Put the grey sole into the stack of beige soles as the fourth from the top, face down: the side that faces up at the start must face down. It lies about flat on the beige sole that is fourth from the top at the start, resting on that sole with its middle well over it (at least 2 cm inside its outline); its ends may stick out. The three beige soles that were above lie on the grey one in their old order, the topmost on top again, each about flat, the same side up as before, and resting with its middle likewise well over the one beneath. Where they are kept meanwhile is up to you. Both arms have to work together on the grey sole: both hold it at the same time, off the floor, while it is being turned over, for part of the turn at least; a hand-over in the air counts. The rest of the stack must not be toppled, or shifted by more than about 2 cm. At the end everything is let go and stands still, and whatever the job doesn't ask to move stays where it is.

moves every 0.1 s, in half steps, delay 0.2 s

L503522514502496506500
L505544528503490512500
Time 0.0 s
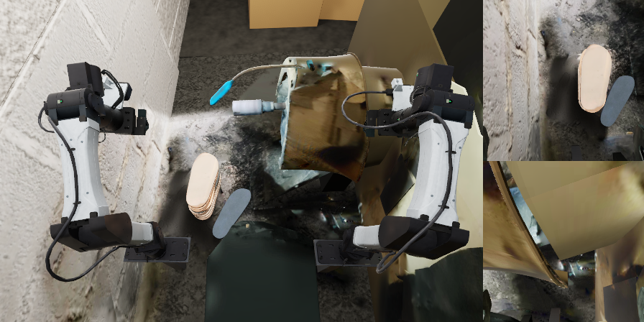C561 R593658362502589546600500495098 L416656367501588548600501496098

L517566527501492514500
L521564525501492514500
L523560521503492514500
L515538517507492512500
L517540517506492510500
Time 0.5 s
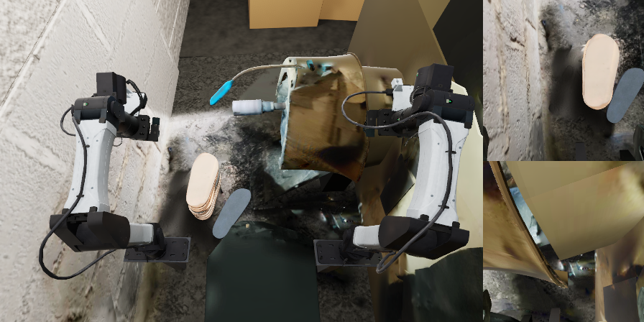C561 R593658362502589546600500495098 L421671370495591541599508494098

L519546517504492510500
L527560515502494510500
L521548513502494508500
L519550517500492510500
L519556521500492510500
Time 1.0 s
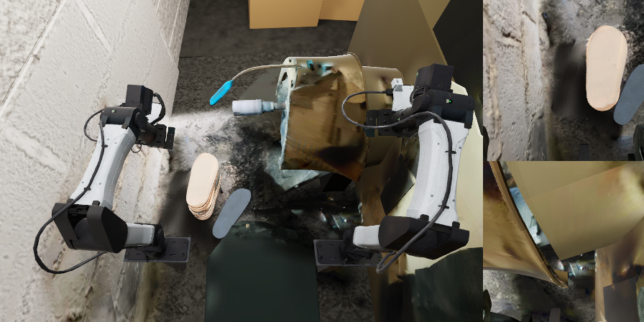C561 R593658362502589546600500495098 L427684371489592539599514493098

L527574519495494512500
L521564513494494510500
L521560515496494510500
L521560517498494510500
L525574517496494510500
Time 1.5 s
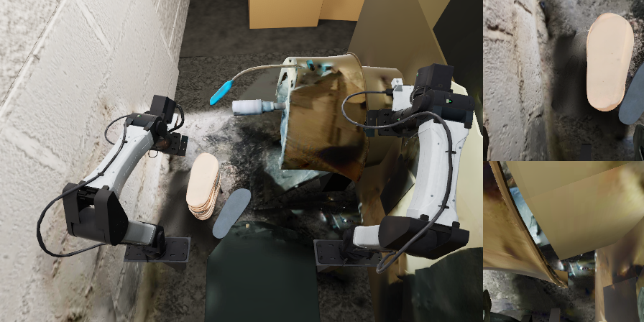C561 R593658362502589546600500495098 L432697374484592535598520492098

L521564513496494510500
L521562511496494510500
L523562513496494510500
L525574513495496512500
L518566507495496512500
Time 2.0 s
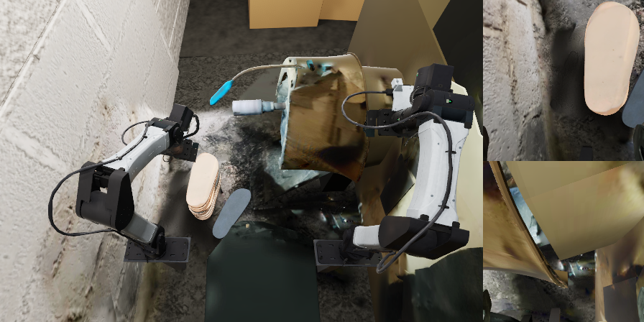C561 R593658362502589546600500495098 L437710376479593531596525491098

L518566505495496512500
L520566507495494512500
L524578509493496514500
L516564505493496512500
L516560507495496512500
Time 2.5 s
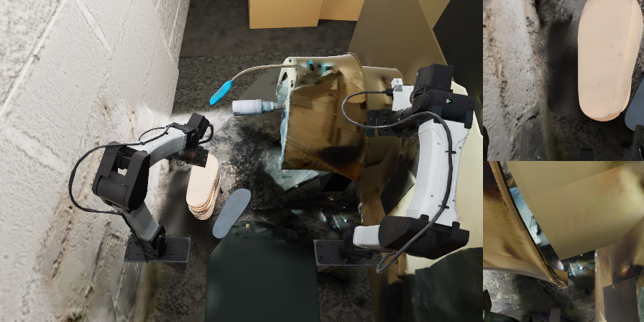C561 R593658362502589546600500495098 L443726376472593524594531488098

L521558513495494514500
L527570513493496516500
L523558511495496514500
L518556507495496514500
L519558511495496514500
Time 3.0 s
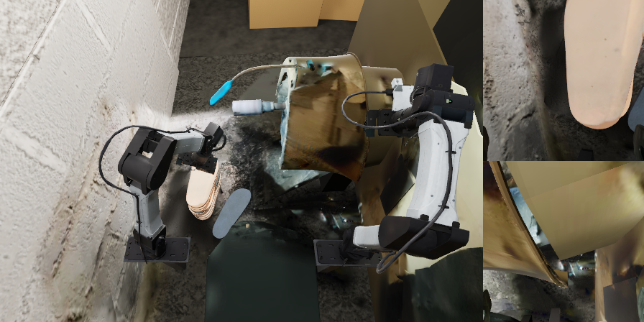C561 R593658362502589546600500495098 L448742377466592518592537485098

L523570513493496516500
L516560505493498514500
L514550501493498514500
L510538504495498512500
L512536507497498512500
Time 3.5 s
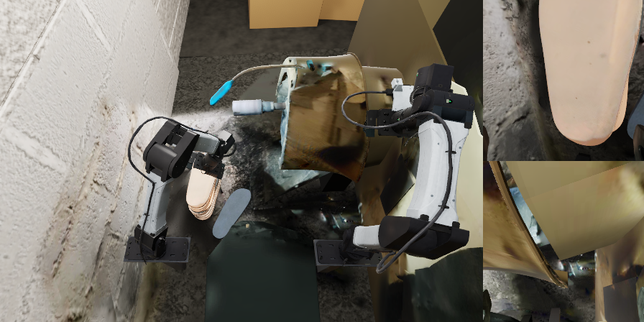C561 R593658362502589546600500495098 L453754378461591513589541483098

L506532500495498512500
L502528496493498512500
L500520494494498510500
L496516494494498510500
L494516490493498512500
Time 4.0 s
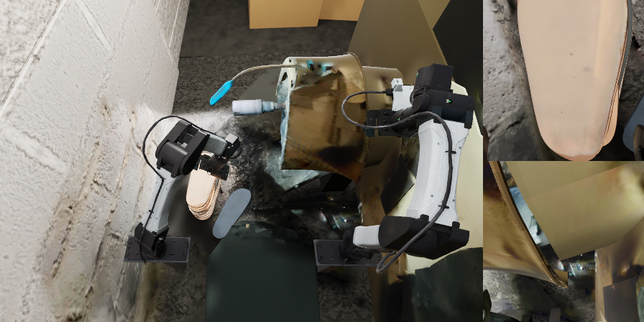C561 R593658362502589546600500495098 L456761381459590513589543482098

L496516492493498512500
L496518490493500512500
L493512486493500512500
L489506484492500510500
L489502486494498510500
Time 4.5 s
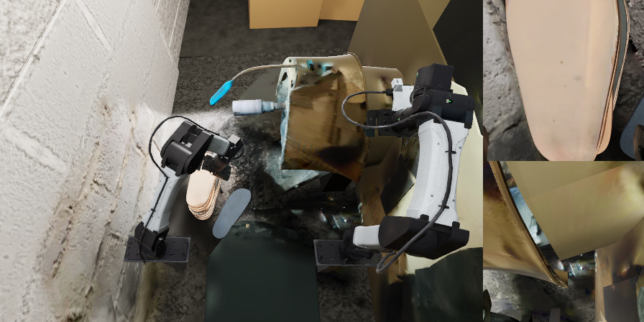C561 R593658362502589546600500495098 L458764382458590512588544482098

L487500487494498510500
L487500487494498510500
L487500487494498510500
L489500488494498508500
L492500490496500506500
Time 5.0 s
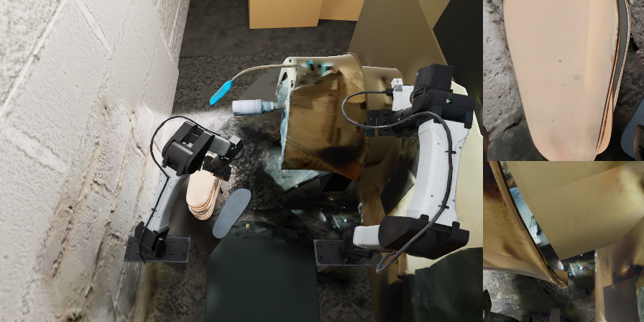C561 R593658362502589546600500495098 L457765381456589511587545482098

L496500494
hold
hold
hold
hold
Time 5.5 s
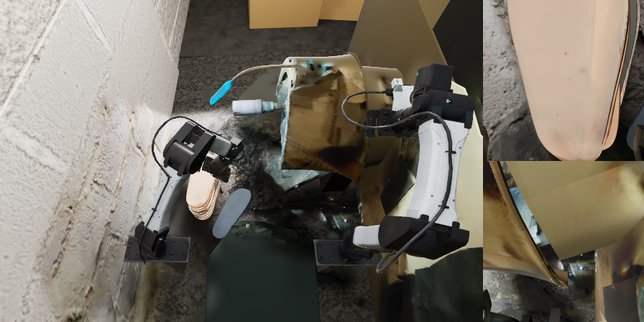C561 R593658362502589546600500495098 L456765380454588510586547481098

L502530506504500498500
L502554510506500496500
L505566514508500494500
L503560512506500494500
L503546512506500496500
L502536510506500496500
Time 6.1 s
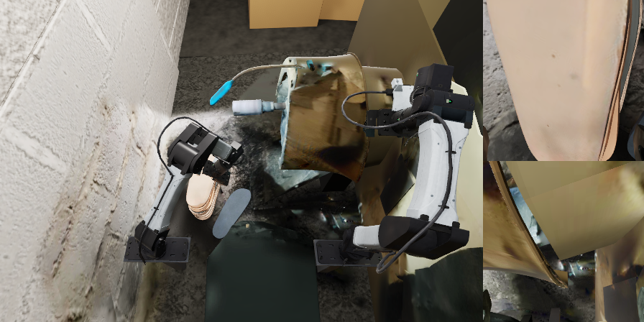C561 R593658362502589546600500495098 L455773379453588509586548481098

L502530510
L500524510504500496500
L498522508
L498516508502500498500
L498516508
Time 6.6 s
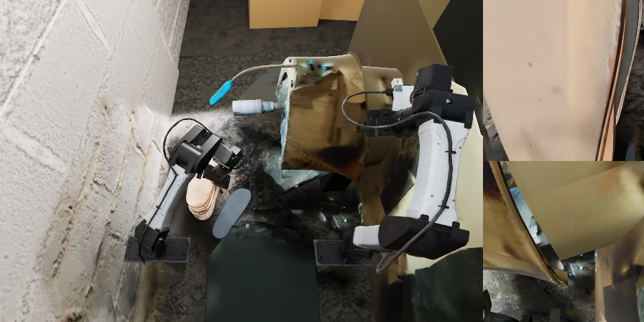C561 R593658362502589546600500495098 L455779379454588510586548481098

L494514506
L492514506500500498500
L494510506
L494508506
L494504508
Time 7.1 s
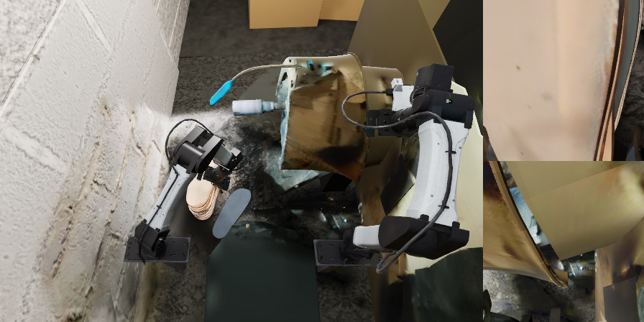C561 R593658362502589546600500495098 L455782378453588509586548481098

L496502510
L496502510
L496502510
L498502508
L500502506
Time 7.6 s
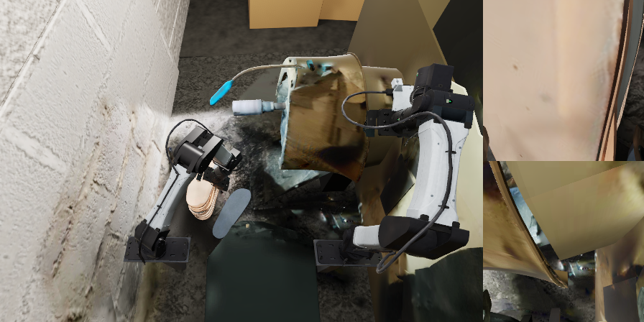C561 R593658362502589546600500495098 L454782378453588509586548481098

hold
hold
hold
hold
hold
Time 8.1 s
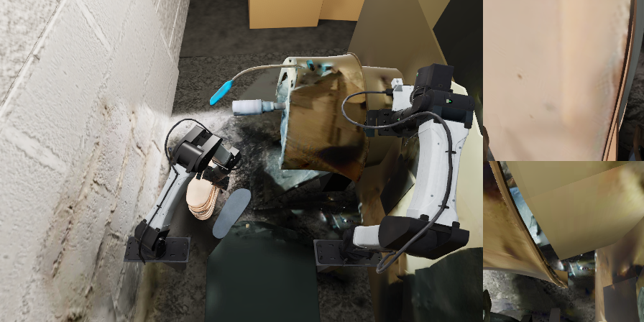C561 R593658362502589546600500495098 L454783379454588510586547481098

L490500500498500502500
L480498503496502504500
L470498505496502504500
L468496505496500506500
L472496503496500506500
L474496501498500506500
L468496501498498506500
L464496502498496508500
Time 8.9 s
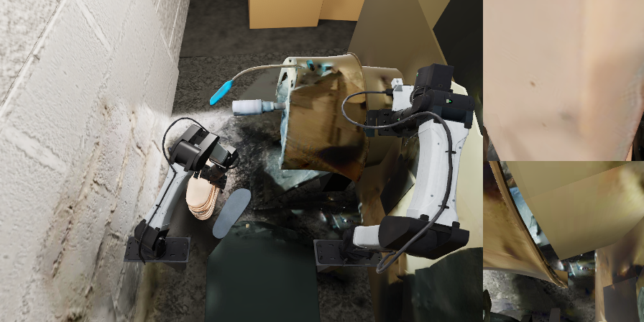C561 R593658362502589546600500495098 L451783380454588508586547479098

L464496502498496508500
L468494499498498508500
L470494499498500510500
L472494497498500510500
L474494497498500510500
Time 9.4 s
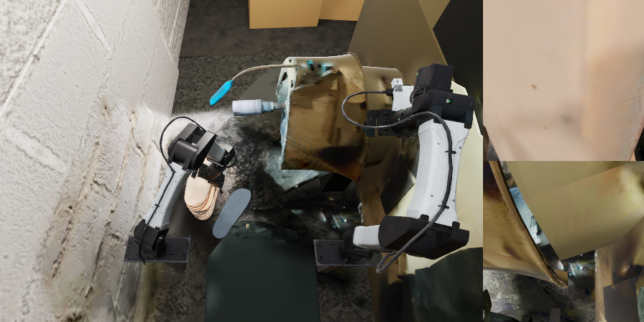C561 R593658362502589546600500495098 L449783381454589507587546480098

L474494497500498510500
L474494497500498510500
L474494497500498510500
L476494497500498510500
L478494495498498508500
L484496495498500506500
L492498492
